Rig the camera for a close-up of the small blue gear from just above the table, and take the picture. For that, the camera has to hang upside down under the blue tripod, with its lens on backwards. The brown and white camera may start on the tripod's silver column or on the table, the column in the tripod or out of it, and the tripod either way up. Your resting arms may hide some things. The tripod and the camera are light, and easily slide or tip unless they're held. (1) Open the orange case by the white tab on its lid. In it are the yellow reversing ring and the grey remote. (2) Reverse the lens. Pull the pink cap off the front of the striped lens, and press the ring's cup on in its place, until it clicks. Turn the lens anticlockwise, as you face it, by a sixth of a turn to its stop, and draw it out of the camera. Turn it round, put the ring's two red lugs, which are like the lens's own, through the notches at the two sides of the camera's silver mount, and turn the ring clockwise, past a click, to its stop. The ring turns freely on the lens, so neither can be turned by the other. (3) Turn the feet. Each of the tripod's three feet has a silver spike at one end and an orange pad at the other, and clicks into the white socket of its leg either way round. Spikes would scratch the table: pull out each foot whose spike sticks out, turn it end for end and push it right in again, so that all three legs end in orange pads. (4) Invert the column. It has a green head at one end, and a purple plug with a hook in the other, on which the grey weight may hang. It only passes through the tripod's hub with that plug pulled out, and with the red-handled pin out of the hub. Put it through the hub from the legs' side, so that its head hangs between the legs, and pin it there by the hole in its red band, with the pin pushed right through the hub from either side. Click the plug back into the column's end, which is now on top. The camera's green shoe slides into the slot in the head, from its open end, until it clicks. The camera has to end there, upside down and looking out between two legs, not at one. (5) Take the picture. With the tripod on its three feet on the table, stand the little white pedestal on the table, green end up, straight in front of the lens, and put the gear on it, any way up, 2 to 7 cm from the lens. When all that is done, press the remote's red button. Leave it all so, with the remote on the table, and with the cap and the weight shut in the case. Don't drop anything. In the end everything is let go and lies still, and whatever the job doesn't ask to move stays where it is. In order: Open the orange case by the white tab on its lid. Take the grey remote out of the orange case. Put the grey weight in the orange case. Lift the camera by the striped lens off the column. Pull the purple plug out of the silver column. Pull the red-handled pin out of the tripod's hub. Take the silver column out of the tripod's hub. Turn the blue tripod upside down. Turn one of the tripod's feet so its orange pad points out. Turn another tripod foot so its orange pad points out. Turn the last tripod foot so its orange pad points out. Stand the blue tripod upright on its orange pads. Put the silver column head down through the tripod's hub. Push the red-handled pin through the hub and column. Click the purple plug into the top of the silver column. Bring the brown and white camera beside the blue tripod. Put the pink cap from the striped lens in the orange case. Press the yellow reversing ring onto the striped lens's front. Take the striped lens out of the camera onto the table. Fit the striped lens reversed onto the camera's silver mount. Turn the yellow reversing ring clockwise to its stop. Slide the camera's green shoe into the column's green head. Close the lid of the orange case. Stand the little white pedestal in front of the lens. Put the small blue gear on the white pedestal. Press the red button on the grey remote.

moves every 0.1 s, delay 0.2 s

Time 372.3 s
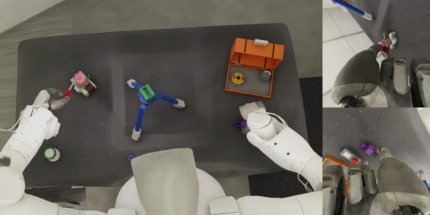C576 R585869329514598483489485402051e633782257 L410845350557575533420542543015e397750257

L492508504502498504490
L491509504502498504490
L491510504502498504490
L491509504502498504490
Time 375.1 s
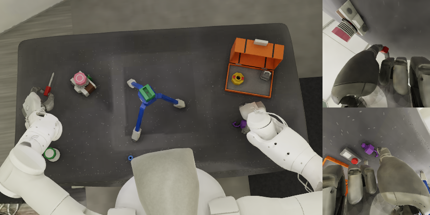C576 R585869329514598483489485402051e633782257 L384872360519580557405500532015e402773274

L497507501
L497506501501499501490
L497505501
L497505501501499501490
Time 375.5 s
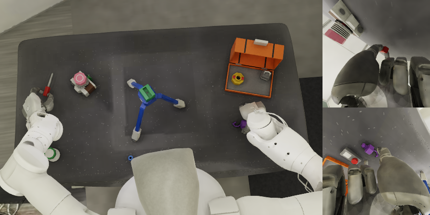C576 R585869329514598483489485402051e633782257 L383875361517580558405498531015e403777275

L498505501
L499504501
L500504500
L500504500
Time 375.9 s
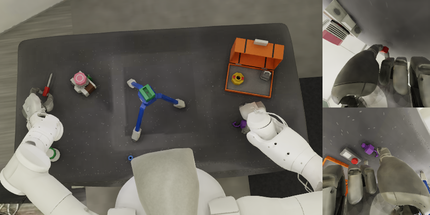C576 R585869329514598483489485402051e633782257 L382877361515580559405496530015e403779275

L500504500
L501504500
L500504500
L500503500
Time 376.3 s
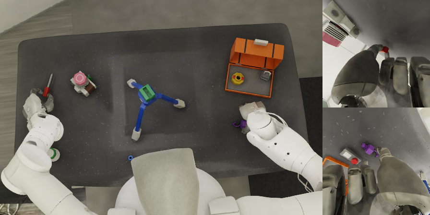C576 R585869329514598483489485402051e633782257 L382878361516580559405496530015e404780276

L500504500
L500504501
L501504500
L501503500
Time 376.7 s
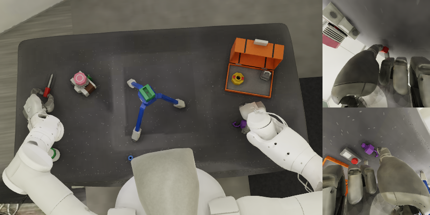C576 R585869329514598483489485402051e633782257 L381880361515580559405496530015e404782276

L500503500
hold
hold
hold
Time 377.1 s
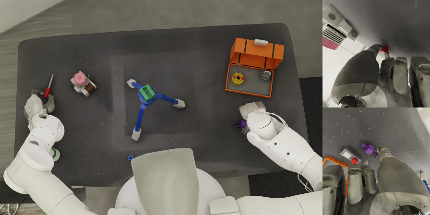C576 R585869329514598483489485402051e633782257 L382881361515580559405496530015e404783276

hold
L500500500500500501521
L500500500500500501521
L500500500500500500516
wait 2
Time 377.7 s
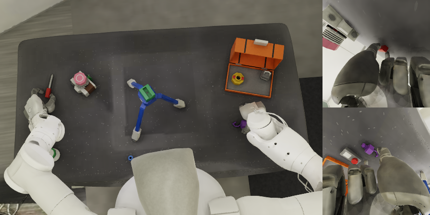C576 R585869329514598483489485402051e633782256 L382881361515580559405496530031e404783276

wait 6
R506500500501499502500 L499497498
R512500501501498504500 L499494496
R516500501501499504500 L498493496
R515500502501499505500 L498493496
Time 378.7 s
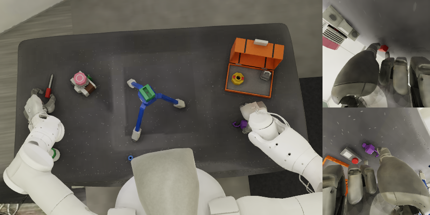C576 R587869330512598485491486401051e633781255 L382880360516580559405496530031e404781276

R515501502500499505500 L498493495
R514501501500499504500 L498494495
R514500501501498504500 L497494496
R514500501501498505500 L498493496
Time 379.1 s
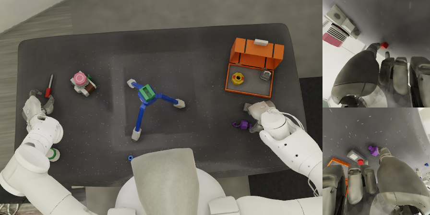C576 R593869330505599486494486401051e634779251 L381877358516580559405496530031e402778274

R515501501501499505500 L498493495
R515501501501499504500 L498493495
R515500501501498504500 L498493495
R513500501501498504500 L498493496
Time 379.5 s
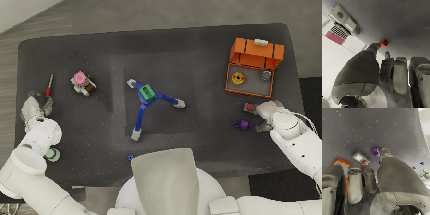C576 R599869331498599487498487401051e634778249 L381874356516580559405496530031e401776272

R508500501 L503492498500502500500
R502501500 L508491501500504500500
L510490502500505499500
L510490501500505499500
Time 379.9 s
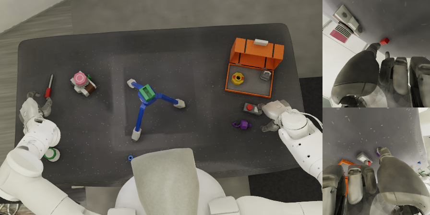C576 R602869332495599488500488401051e635777247 L382871356517580558406496533031e400772271

L510490501500505499500
L510490502500505499500
L510490502500505499500
L506493501500503499500
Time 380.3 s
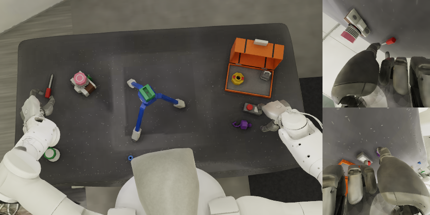C576 R602869332495599488500488401051e635777248 L387867356523579556408498540031e399769270

L506493501500504499508
L509492501500505499508
L511490501500505499500
L511490501500505499500
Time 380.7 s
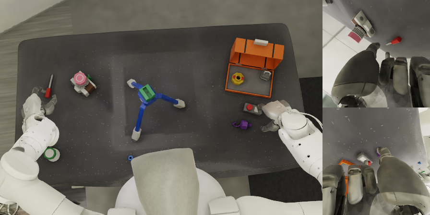C576 R602869331495599488500488401051e635777248 L390864357528579554411500546037e399766269

L510490502500505499500
L510490502500505499500
L510490502500505499500
L507494501500504499500
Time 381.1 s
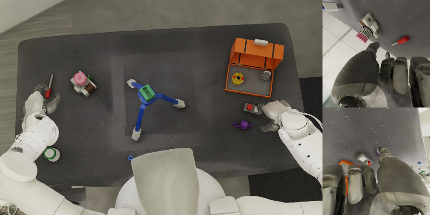C576 R602869331495599488500488401051e635777248 L395860357533579552415501552038e399763268

L507494501500504499500
L509492501500505499500
L510490501500505499500
L510490501500505499500
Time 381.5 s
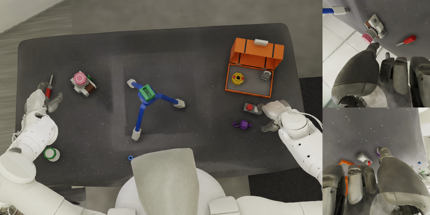C576 R602869331495599488500488401051e635777248 L398857358537578549418503558038e399760267

L510490502500505499500
L510490502500505499500
L511490501500505499500
L507493501500504499500
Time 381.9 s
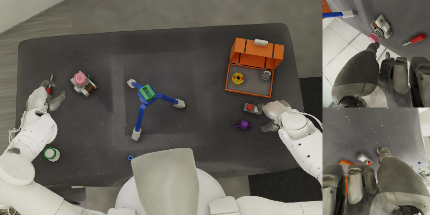C576 R602869331495599488500488401051e635777248 L402853358542578546423504564038e399758266

L507493501500504499508
L509492501500504499508
L510490501500505499500
L511490501500506499500
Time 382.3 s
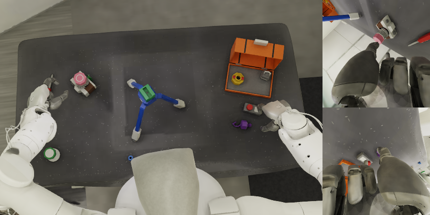C576 R602869331495599488500488401051e635777248 L406850358546577543427505568044e399756265

L511490502500505499500
L510491502500505499500
L510491501500505499500
L507494501500503499500
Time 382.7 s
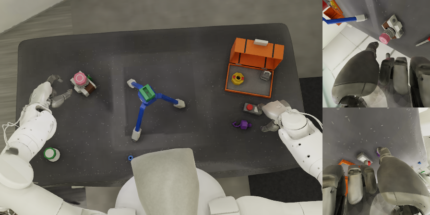C576 R602869331495599488500488401051e635777248 L410846359551577539433507574045e400754264

L507493501500504499500
L509491501500505499500
L510490502500505499500
L511490501500505499500
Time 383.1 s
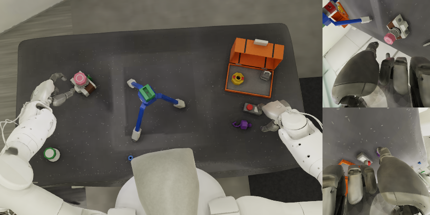C576 R602869331495599488500488401051e635777248 L414842359554576536437508578045e400752264

L511490501501505499500
L511490502500506499500
L511491502500506499500
L507494501500503499500
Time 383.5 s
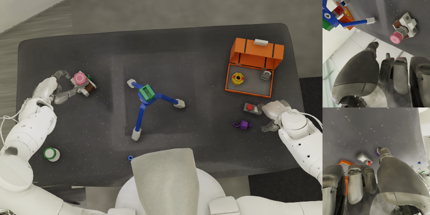C576 R602869331495599488500488401051e635777248 L418839360558575531444509582045e401750264

L506494501500503499507
L509491501500505499507
L511490501500506499505
L511490502500505499500
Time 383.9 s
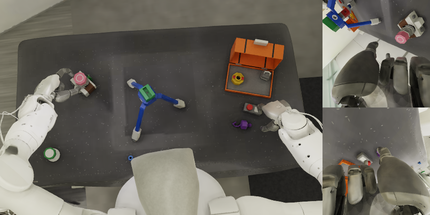C576 R602869331495599488500488401051e635777248 L422835360561574528449510586050e402749264

L510490502500505499500
L510490502500505499500
L511490501500505499500
L507493501500504499500
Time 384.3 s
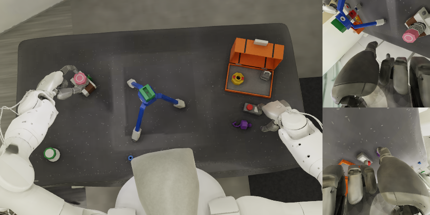C576 R602869331495599488500488401051e635777248 L426831361564573523456511589051e402748264

L507494501500504500500
L510493500500505500500
L512491501500505499500e498501498
L511491501500505499500e498501498
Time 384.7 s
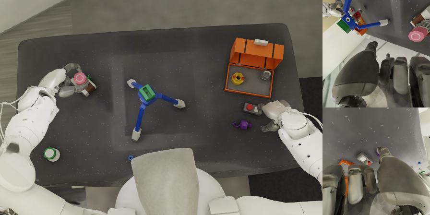C576 R602869331495599488500488401051e635777248 L430828361566573518462511592051e403747265

L509492500499505500500
L511491500500506500500
L510491501500505500500
L510493500500505501505
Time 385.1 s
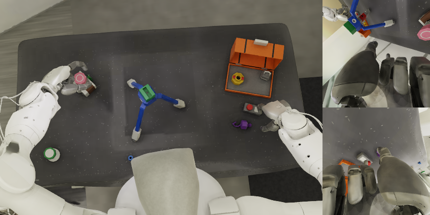C576 R602869331495599488500488401051e635777248 L434825361568572513470512595051e404746265

L512493499500505502505e500499499
L513493498499505502500e500499499
L512494498499505503500
L512494499499506503500
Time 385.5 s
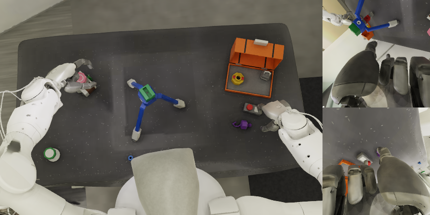C576 R602869331495599488500488401051e635777248 L439822361567574507476512596055e405745265

L509495499500505502500
L510495498500505503500
L512495497499506504500
L513495496499506505500e502497500
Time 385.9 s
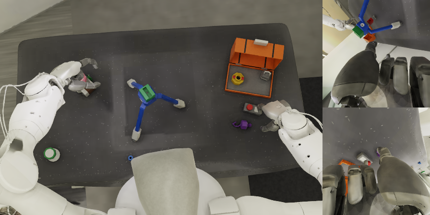C576 R602869331495599488500488401051e635777248 L443819360564577501483512598055e406744266

L514496496500506505500e502497499
L513496497499505505500
L513496497499505505500
L513496496500506505500
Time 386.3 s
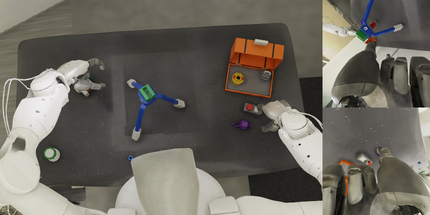C576 R602869331495599488500488401051e635777248 L449818358559581495491513599055e408741267

L513496496499506505500
L513495496499506505500
L512495497499506505500
L513496497499506505500
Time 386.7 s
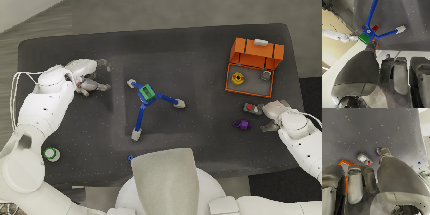C576 R602869331495599488500488401051e635777248 L455816357552585489499513599055e412738268

L514496496500506505500
L513496496500506505500
L513496496499506505500
L513495496499506505500
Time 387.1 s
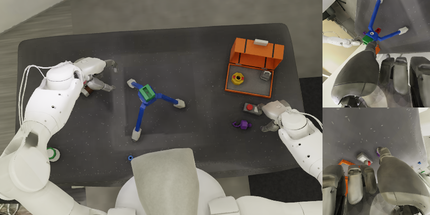C576 R602869331495599488500488401051e635777248 L460814355544588484506514599055e416735269

L512494496499506505500e505497502
L512494495499506505500e505497501
L511494495499506504500
L512494495499507505500
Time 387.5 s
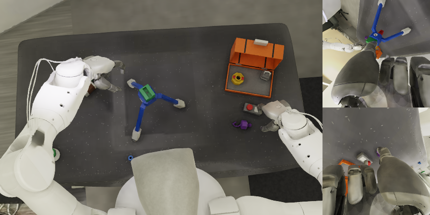C576 R602869331495599488500488401051e635777248 L465812353536591479514517598055e419733270

L510495496499506504500
L509494495498506503500
L508492493498507504500
L508491493498507504500
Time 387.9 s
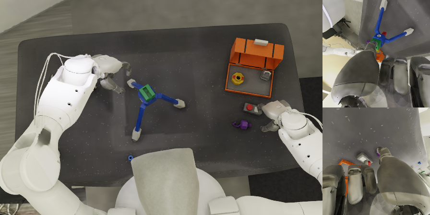C576 R602869331495599488500488401051e635777248 L469810351529592474522520595055e423731271

L508491493498507504500e501500501
L507493494498506503500e497503501
L505493495498505503500
L506492493497506503500
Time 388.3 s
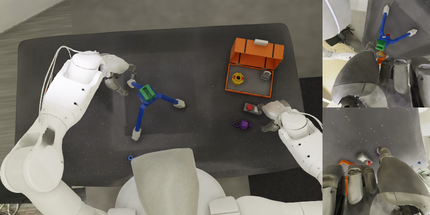C576 R602869331495599488500488401051e635777248 L472806348520593469530524592055e425730271

L508490492497507503500
L508490492498507504500e500502502
L506493494498506503500e495505502
L504494495498506502500
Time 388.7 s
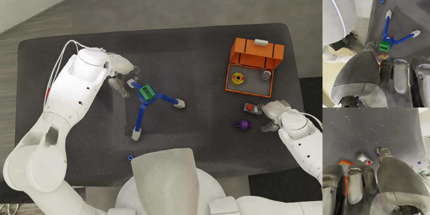C576 R602869331495599488500488401051e635777248 L476802345512592464538530588055e426729272

L506492493498507503500
L508490492497507504500
L508490492497507504500e500504504
L506493494498506503500e495507504
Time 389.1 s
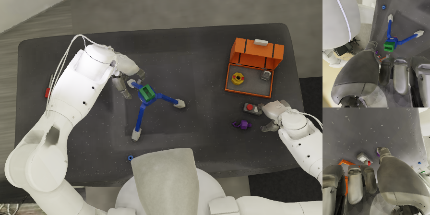C576 R602869331495599488500488401051e635777248 L478799342504591459544535583055e427730273

L505494494499506502500
L508492492499508504500
L509491492499508505500
L506494494499506503500e503502503
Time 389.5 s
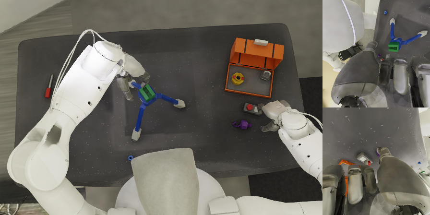C576 R602869331495599488500488401051e635777248 L480795339495590457551539577055e428731274

L506499496503507504500e499502502
L508503496507509506500
L508507499512509507500
L506511502514508506500
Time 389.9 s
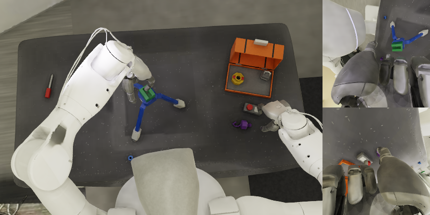C576 R602869331495599488500488401051e635777248 L484795337484591462556540573055e430730274

L504508502510505504500
L504508502509505504500e493503499
L505511503512507505500e492504499
L504509502510505503500
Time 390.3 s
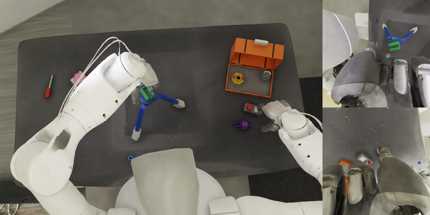C576 R602869331495599488500488401051e635777248 L486798338473594481560532573055e430728272

L504509502510505503500
L504511502513506505500
L504508501510505504500
L504508502509505503500
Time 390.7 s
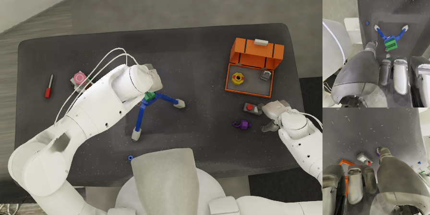C576 R602869331495599488500488401051e635777248 L487803338466594499565524572055e428728272

L504510503511506504500
L504509502510505504500
L504508501509504504500
L503508501509505503500e498503502
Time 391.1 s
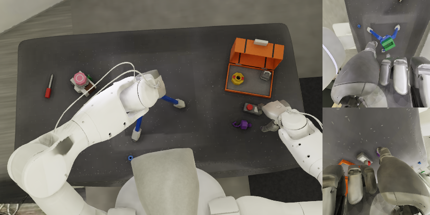C576 R602869331495599488500488401051e635777248 L489807339462591515569517570055e428728271

L503507501508505503500e497504503
L503507501507503503500
L503506501506503502500
L503506501506504502500
